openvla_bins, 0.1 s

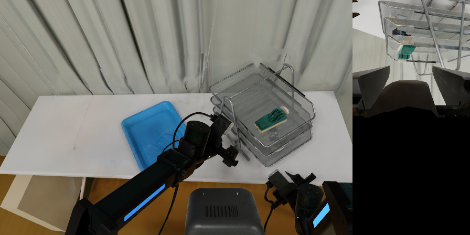R 376 211 885, 1 -39 92, -67 68 29, 35. L 158 73 788, 69 -16 71, -66 -53 53, 66. Camera 956, -14 -59 -80

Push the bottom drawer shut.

128 128 128 128 128 128 109 128 128 128 128 128 128 202
